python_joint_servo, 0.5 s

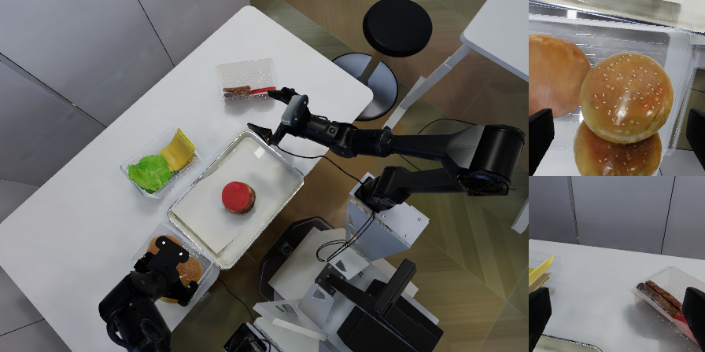R joints 14 77 -28 -1 -34 1, 378 -186 184, 95 24 -20, 25 -97 2, 99. L joints -2 84 -58 -5 68 77, 257 262 101, 1 -2 -100, -98 -21 0, 97. Camera 161 42 759, 16 -18 -97, -73 -68 1
right.servo_j([0.244, 1.350, -0.495, -0.016, -0.586, 0.019])
right.gripper.move(0.099)
left.servo_j([-0.035, 1.464, -1.016, -0.088, 1.179, 1.352])
left.gripper.move(0.097)

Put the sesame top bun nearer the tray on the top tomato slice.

right.servo_j([0.244, 1.348, -0.495, -0.016, -0.586, 0.019])
right.gripper.move(0.100)
left.servo_j([-0.037, 1.574, -0.985, -0.092, 1.142, 1.367])
left.gripper.move(0.094)
